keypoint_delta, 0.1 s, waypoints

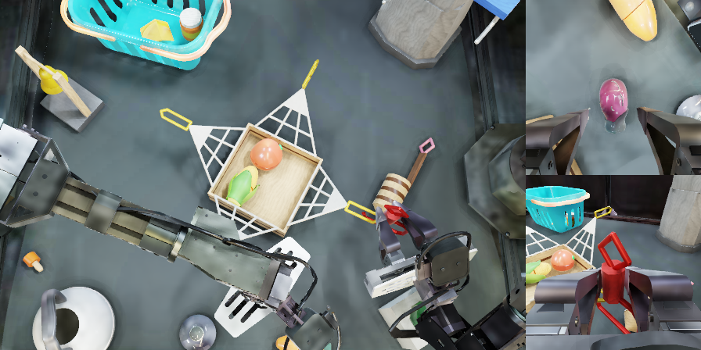R 187 710 155, -32 23 92, 94 1 33, 18. L -2 795 61, 0 100 0, -69 0 -73, 51. Camera 848, 0 96 29, 100 0 0

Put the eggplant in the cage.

R499500500518501506484500494 L499511495497501498505500503
